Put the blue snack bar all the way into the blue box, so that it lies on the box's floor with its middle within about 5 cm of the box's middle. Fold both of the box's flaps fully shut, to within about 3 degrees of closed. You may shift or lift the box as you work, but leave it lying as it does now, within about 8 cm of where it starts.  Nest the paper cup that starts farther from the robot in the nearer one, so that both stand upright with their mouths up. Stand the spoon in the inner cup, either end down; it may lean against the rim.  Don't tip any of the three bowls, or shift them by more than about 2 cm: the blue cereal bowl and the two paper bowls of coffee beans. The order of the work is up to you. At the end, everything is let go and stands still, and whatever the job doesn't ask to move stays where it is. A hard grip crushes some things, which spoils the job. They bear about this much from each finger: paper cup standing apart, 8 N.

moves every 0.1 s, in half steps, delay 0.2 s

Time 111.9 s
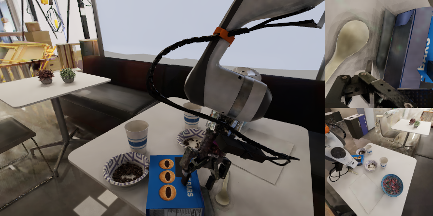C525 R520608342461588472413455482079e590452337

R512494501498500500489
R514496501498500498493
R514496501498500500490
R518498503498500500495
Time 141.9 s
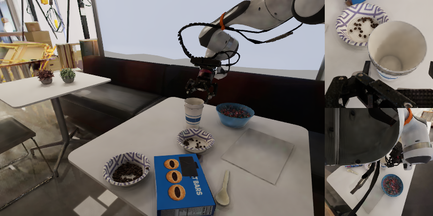C525 R537583441461572442418501557087e608488380

R525388527
R516386501502502502468
R509394474502500500468
R505438438504498498471
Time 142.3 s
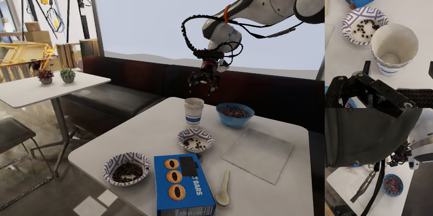C525 R540573446460571442418501557086e610486380

R508478408504496496481
R510508399504496496491
R513528391508494498500
R519534389508494498500
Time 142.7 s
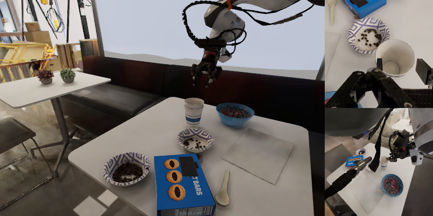C525 R540563441462572442418501557055e611477377

R523536389510494500500
R525532387510494500500
R525530387512494499500
R525530387512496499500
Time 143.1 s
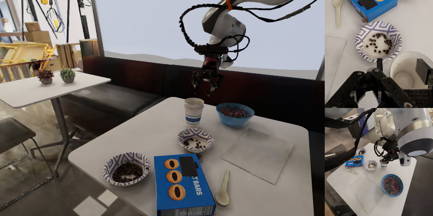C525 R541570428465573442416503554055e609467370

R523528385512496499500
R523528385512494499500
R521528387512494501500
R519528387512496501500
